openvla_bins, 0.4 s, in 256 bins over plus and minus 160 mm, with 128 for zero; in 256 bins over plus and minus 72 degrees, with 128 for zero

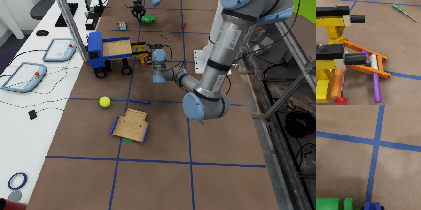R -172 -799 1714, 1 57 82, -99 10 -6, 24. L -16 -303 1336, -8 -8 99, 99 -11 7, 33. Camera 998, 0 -57 -82

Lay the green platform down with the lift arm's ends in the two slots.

162 168 78 131 145 154 0 128 128 128 128 128 128 96
